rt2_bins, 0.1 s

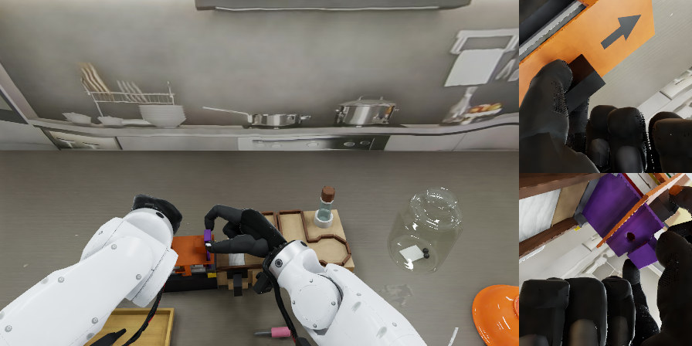R 509 80 122, -15 98 -16, -99 -15 0, 22, tips -18 -131 176, -19 -171 174, -13 -137 112, 2 -131 102, 13 -132 90. L 500 169 97, 1 -1 -100, 99 14 1, 12, tips 7 135 181, 3 165 177, 2 139 117, 13 138 107, 27 128 86. Camera 73 -8 682, 73 0 -68, 1 -100 1

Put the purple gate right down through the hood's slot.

0 128 128 128 128 128 128 184 128 128 128 128 128 128 128 128 128 128 128 128 128 128 128 128 128 128 128 128 128 255 128 128 128 128 128 128 128 128 128 128 128 128 128 128 128
